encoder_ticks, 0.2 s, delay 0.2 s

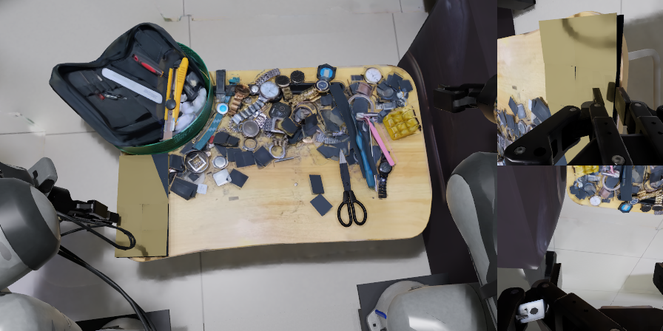R joints -3 -64 -6 -160 -3 126 -7, 354 -353 417, 50 -1 -86, -3 100 -3, 88. L joints 1 15 22 -152 -47 122 75, 284 311 34, -19 -67 -72, 8 72 -69, 18. Camera 71 33 1222, 24 -3 -97, -13 -99 0
2012,1325,1980,231,2015,3485,1968,88,2056,2218,2302,320,1518,3434,2900,18

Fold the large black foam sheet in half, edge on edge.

2012,1325,1980,231,2015,3485,1968,88,2065,2177,2322,325,1570,3407,2867,33
